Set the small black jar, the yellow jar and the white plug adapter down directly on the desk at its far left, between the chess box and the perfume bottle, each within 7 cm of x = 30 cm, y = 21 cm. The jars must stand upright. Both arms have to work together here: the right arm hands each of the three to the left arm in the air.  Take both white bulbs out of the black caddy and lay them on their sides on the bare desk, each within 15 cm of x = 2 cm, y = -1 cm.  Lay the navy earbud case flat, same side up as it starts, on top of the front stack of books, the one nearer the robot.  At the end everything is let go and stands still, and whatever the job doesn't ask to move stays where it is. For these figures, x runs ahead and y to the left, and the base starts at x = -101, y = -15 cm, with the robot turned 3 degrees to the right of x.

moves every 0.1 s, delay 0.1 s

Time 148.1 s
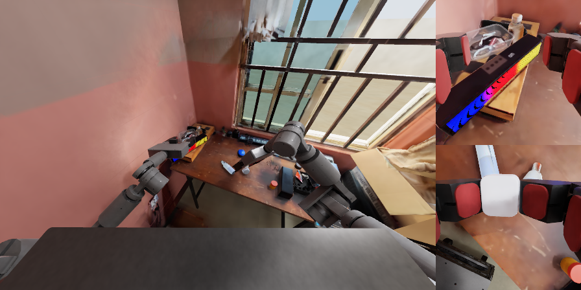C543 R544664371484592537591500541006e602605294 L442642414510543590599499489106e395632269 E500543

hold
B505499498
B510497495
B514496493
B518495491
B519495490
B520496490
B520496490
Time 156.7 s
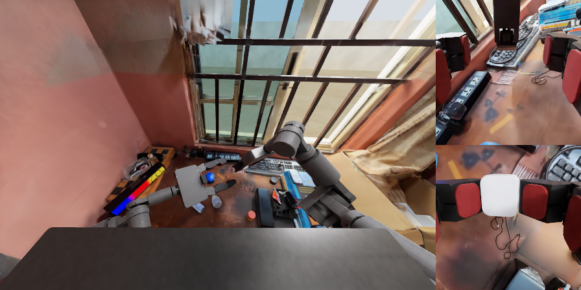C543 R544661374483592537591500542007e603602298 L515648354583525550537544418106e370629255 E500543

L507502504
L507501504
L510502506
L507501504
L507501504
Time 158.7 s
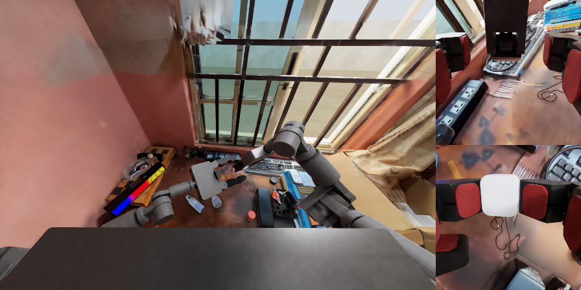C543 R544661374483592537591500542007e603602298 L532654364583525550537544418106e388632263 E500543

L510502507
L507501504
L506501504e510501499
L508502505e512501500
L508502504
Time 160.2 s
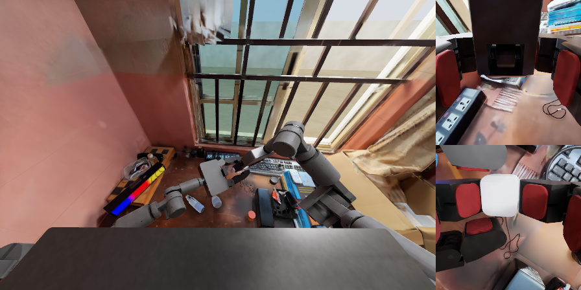C543 R544661374483592537591500542007e603602298 L541656370583524550537544418078e399631267 E500543

L503500502500500500482
L502500501500500500480
L502500501500500500490
L502500501500500500496
L502500502500500500494
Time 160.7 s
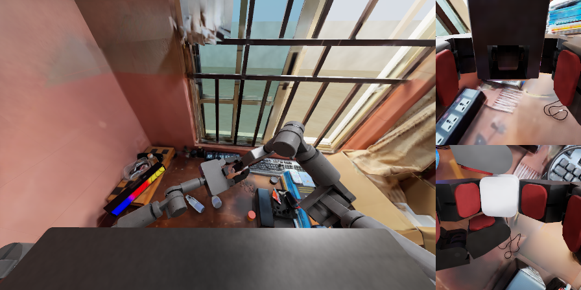C543 R544661374483592536591500542008e603602298 L542657371583525550537544418046e400631267 E500543

L503501502500500500496
L504500502e507500498
L503500501e506501497
L502500501500500500493
L502501502500500500495
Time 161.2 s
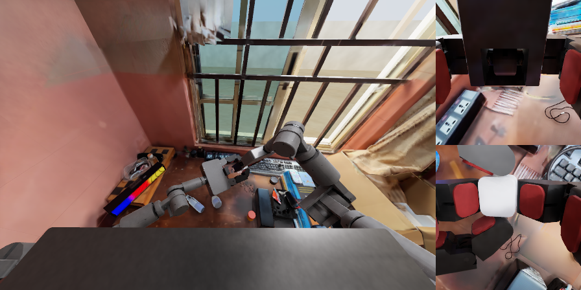C543 R544661374483591537591500542008e603602298 L544657372583525550537544418031e402631267 E500543

L503500502
L503500502500500500483
L503500502500500500483
L503500502500500500484
L502500501
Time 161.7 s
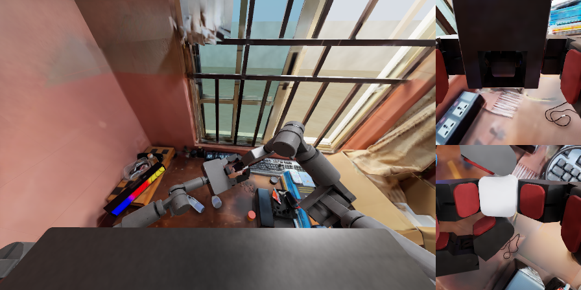C543 R544661374484592537591500542009e603602298 L545657372583525550536544418026e403630268 E500543

L501500500500500500486
L500500500500500500486
L500500500500500500486
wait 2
R501497499500500500519
R501494498500500500519
R501492497500500500533
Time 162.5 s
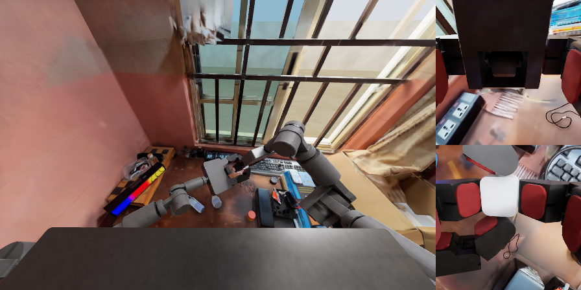C543 R544660374483591537591500542021e603602298 L546657372583524550537544418025e404630268 E500543

R502491496500500500515
R502492497500501500526
R502493498500501500514
R502496498500500500518e506495503
R501497499500500500525e506495503
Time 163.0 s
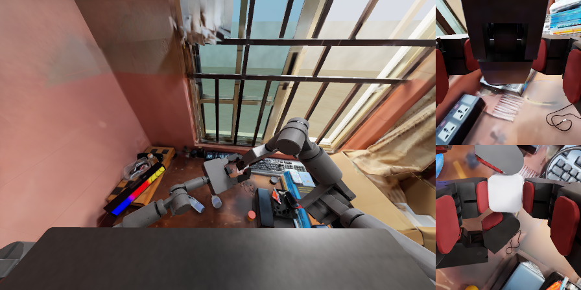C543 R544656372483591537591500542058e603600299 L546656373583524550537544418024e404630268 E500543

R503494498500500500540
R501490494500500500540
R502489495500501499514
R502488496500500500522
R502488495500500500505
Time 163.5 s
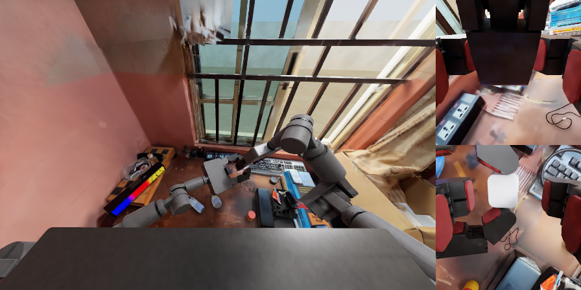C543 R545652371484591537591499542105e604598301 L546657373583524550537544418024e404630268 E500543

R502488495
R503489495
R502489495
R502489495
R501488495
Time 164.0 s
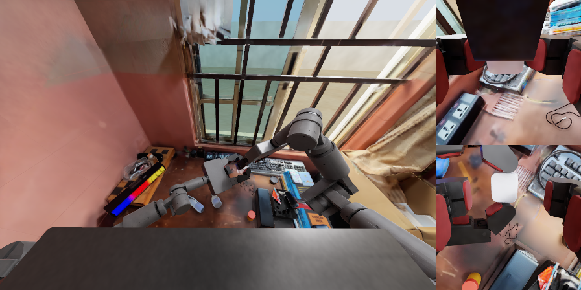C543 R546646368484591537591499542106e603595302 L546657373583524550537544418024e404630268 E500543

R502488495
R502488495
R501493497
R500498499
hold
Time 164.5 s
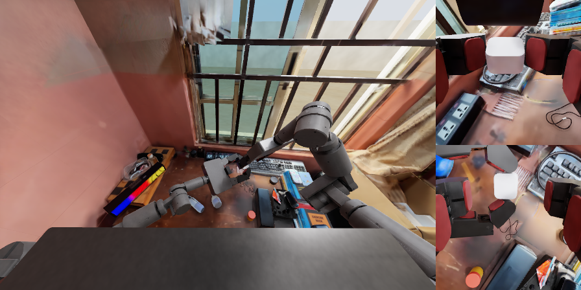C543 R547641366484591537591499542106e602593304 L546657373583524550537544418024e404630268 E500543

hold
L499500501e499500500
L494500505499498499490e499501498
L487500511498495498490e500503493
L481502515497493498490e500504490
L475502519497491498490e500504488
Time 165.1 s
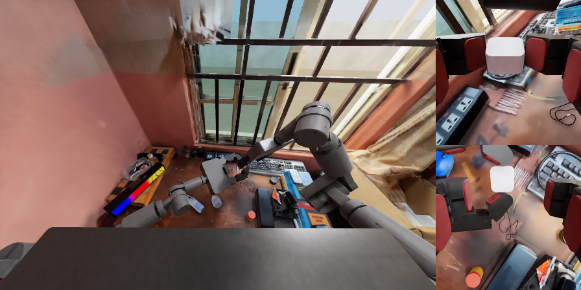C543 R547641366484591537591499542106e602593304 L542658376581524554541542419024e404631266 E500543

L470503521497490498490e501505486
L464503523496489498490e501505484
L459504523496487497490e501505482
L456505523496487497490e501505481
L454506521496487497490e501504481
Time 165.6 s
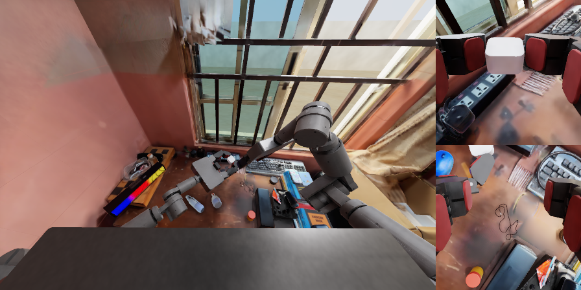C543 R547641366484591537591499542106e602593304 L524659388569525568560534427024e404633258 E500543

L451504520497486496490e501504480
L451505517498486497490e501504480
L454505514498488498490e501503482
L457503511498489498490e501502484
L463503508498490498490e501501486
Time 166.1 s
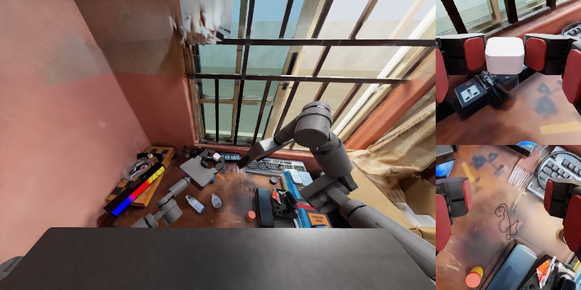C543 R547641366484591537591499542106e602593304 L498662397552526581577526442024e404635248 E500543

L469503506499492498490e501501488
L477502504500494499490e501501491
L486501502500497500490e500500495
L495500501e500500498
hold
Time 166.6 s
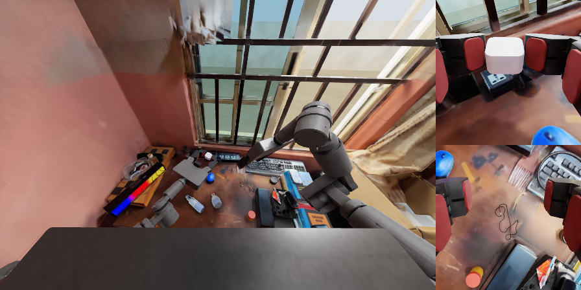C543 R547641366484591537591499542106e602593304 L486663400543526586584524451024e405636243 E500543

hold
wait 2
L498502501499499500490e501500500
L492509505498497500490e501499503
L485518510496495499490e500499507
L477525515494493499490e500498511
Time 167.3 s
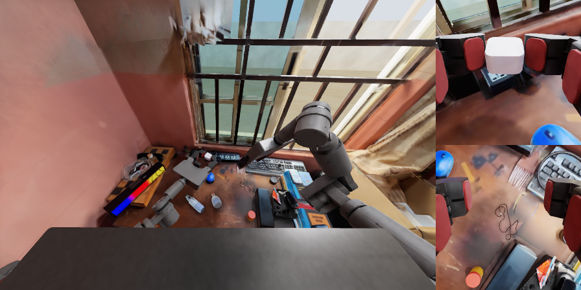C543 R547641366484591537591499542106e602593304 L484665401541527587585522453024e405636244 E500543

L468528520493490499490e500498515
L461528522493488498490e499497517
L454527524494486498490e499497518
L449524525495485498490e500496519
L447521524496485497490e500495519
